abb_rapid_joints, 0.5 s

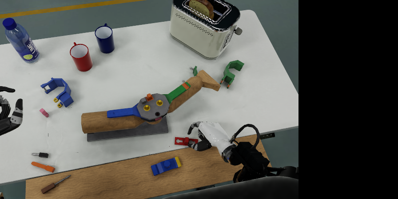R joints 17 -36 27 106 -99 -20 -36, 353 -154 36, 19 84 -50, 98 -20 3, 32, tips -59 122 176, -65 177 194, -64 126 142, -82 132 131, -102 138 120. L joints -7 67 -55 -111 28 36 -33, 419 281 363, 41 -87 26, 80 49 36, 20, tips 20 126 183, 22 184 193, 28 136 142, 50 141 136, 71 145 129. Camera 98 30 867, 46 -8 -89, -17 -99 0
T_ROB_R: MoveAbsJ [16.6,-36.5,26.9,105.7,-98.7,-19.5,-35.6], vmax, fine, tool0;
T_ROB_R: g_MoveTo 32.5;
T_ROB_R: Set_thumb [-58.9,121.9,176.4];
T_ROB_R: Set_index [-64.8,177.3,194.0];
T_ROB_R: Set_middle [-63.5,126.5,142.2];
T_ROB_R: Set_ring [-82.5,131.8,130.6];
T_ROB_R: Set_little [-101.6,137.5,119.9];
T_ROB_L: MoveAbsJ [-6.8,66.6,-55.5,-111.4,27.7,35.7,-32.8], vmax, fine, tool0;
T_ROB_L: g_MoveTo 19.9;
T_ROB_L: Set_thumb [19.7,126.4,182.9];
T_ROB_L: Set_index [21.5,183.8,193.0];
T_ROB_L: Set_middle [28.3,135.8,142.4];
T_ROB_L: Set_ring [49.6,140.7,135.6];
T_ROB_L: Set_little [70.7,144.9,128.9];

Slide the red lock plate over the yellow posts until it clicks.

T_ROB_R: MoveAbsJ [14.7,-33.5,28.9,102.2,-100.3,-18.1,-33.1], vmax, fine, tool0;
T_ROB_R: g_MoveTo 29.5;
T_ROB_R: Set_thumb [-58.9,121.8,176.4];
T_ROB_R: Set_index [-64.8,177.4,194.0];
T_ROB_L: g_MoveTo 25.2;
T_ROB_L: Set_thumb [19.8,127.2,182.8];
T_ROB_L: Set_index [21.5,183.7,193.0];
T_ROB_L: Set_middle [28.2,135.8,142.3];
T_ROB_L: Set_ring [49.6,140.7,135.5];
